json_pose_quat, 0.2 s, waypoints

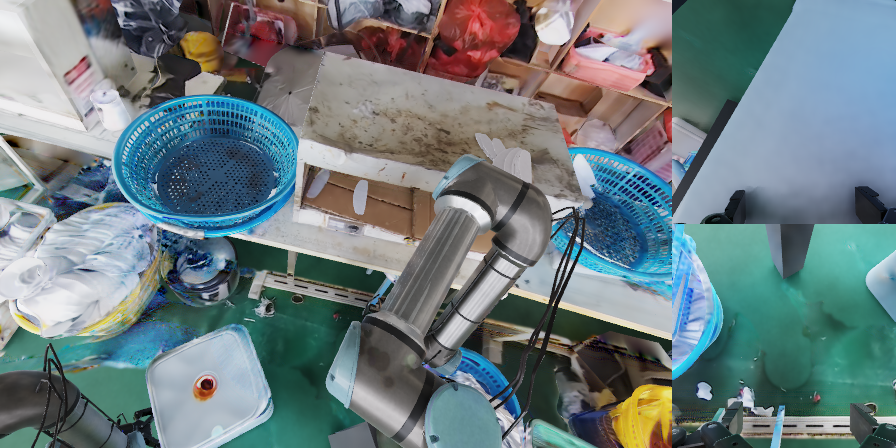R 293 -469 590, 0 -1 -100, 50 86 -1, 87. L 244 261 321, -4 -89 -46, 93 13 -34, 88. Camera 62 -60 1703, 48 -29 -83, -33 -93 13
{"right": {"position": [0.293, -0.469, 0.590], "rotation": [0.000, 0.261, 0.965, -0.003], "gripper": 0.087}, "left": {"position": [0.244, 0.261, 0.321], "rotation": [0.279, 0.492, 0.698, -0.439], "gripper": 0.088}}

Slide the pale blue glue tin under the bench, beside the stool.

{"right": {"gripper": 0.088}, "left": {"position": [0.241, 0.238, 0.324], "rotation": [0.248, 0.491, 0.718, -0.428]}}
